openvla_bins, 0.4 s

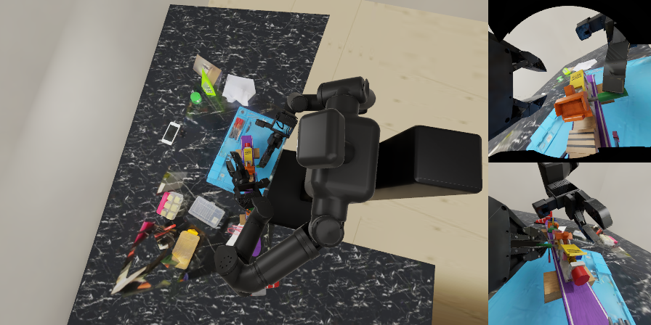R 88 8 1188, -44 85 29, -2 -33 94, 14. L -64 -25 1139, -38 -73 57, -31 68 67, 65. Camera 1259, 0 -19 -98

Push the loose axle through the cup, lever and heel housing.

121 128 128 128 128 126 17 128 128 128 128 128 128 153
